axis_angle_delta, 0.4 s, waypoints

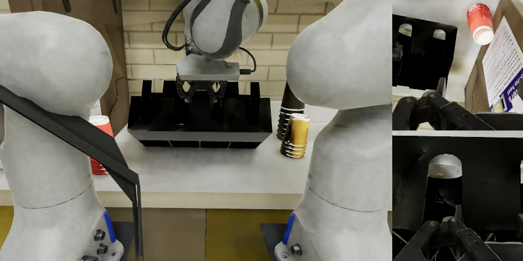R 358 -6 182, 40 0 -92, 0 100 0, 59. L 207 217 414, 42 7 -91, -17 99 0, 88. Camera -314 3 354, 94 1 -35, 1 -100 1

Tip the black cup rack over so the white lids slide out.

right position: 6.6 -0.1 2.8; rotation: -0.76 -0.63 -0.16 0.6; gripper: 1.8
left position: 0.0 0.0 0.0; rotation: -0.05 0.99 0.13 0.1; gripper: 8.7
